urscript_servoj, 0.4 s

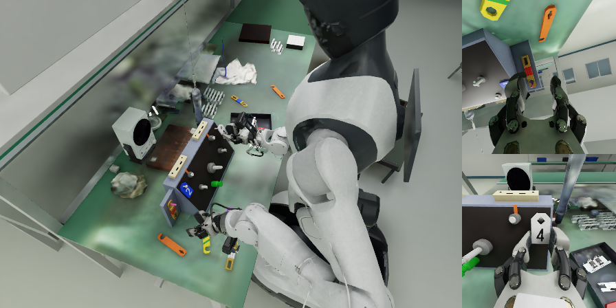R joints -100 -74 49 -111 -90 38 5, 389 -67 165, 99 8 -13, 9 -100 1, 35. L joints 136 -46 -97 -135 -114 -26 28, 309 362 149, 79 13 -60, 2 97 24, 45. Camera 48 628 995, 26 -56 -79, -91 -41 0
servoj([-1.7500, -1.2880, 0.8622, -1.9455, -1.5722, 0.6699, 0.0882]) # right
rq_move(181) # right
servoj([2.3653, -0.8076, -1.6874, -2.3511, -1.9813, -0.4573, 0.4827]) # left
rq_move(159) # left

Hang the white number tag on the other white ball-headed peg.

servoj([-1.7594, -1.3083, 0.8823, -1.9374, -1.5832, 0.6464, 0.0840]) # right
rq_move(255) # right
